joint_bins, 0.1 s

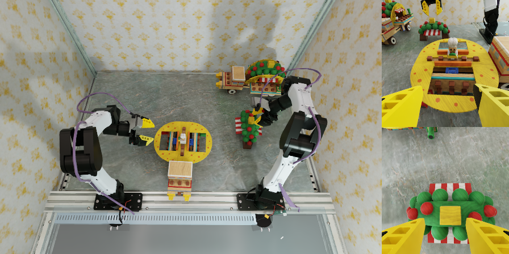R joints -16 111 95 -85 -34 -105, 341 -300 147, -1 58 -81, 100 -5 -5, 48. L joints 8 96 56 -63 74 103, 259 166 155, 2 -96 -27, -100 -2 1, 60. Camera -165 3 954, 49 -1 -87, 0 -100 1

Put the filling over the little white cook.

128 127 125 131 128 129 131 128 128 128 128 128 128 164
